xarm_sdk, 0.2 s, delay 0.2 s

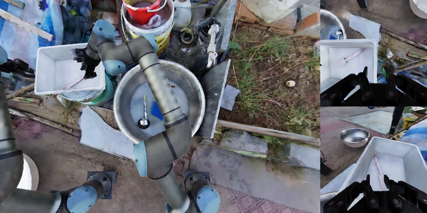R 629 319 488, -22 62 -76, 92 39 5, 46. L 618 586 524, 2 -17 -99, -10 98 -17, 49. Camera 314 -74 1202, 19 0 -98, 0 -100 0
right.set_servo_cartesian([629.5, 318.5, 487.9, 176.0, -40.8, 115.4])
right.set_gripper_position(443)
left.set_servo_cartesian([618.3, 586.2, 524.0, -170.3, 0.3, -174.3])
left.set_gripper_position(480)

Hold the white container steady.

right.set_servo_cartesian([628.2, 336.2, 474.0, 176.1, -40.8, 115.3])
right.set_gripper_position(384)
left.set_servo_cartesian([618.3, 583.1, 500.3, -170.4, 0.3, -174.3])
left.set_gripper_position(484)
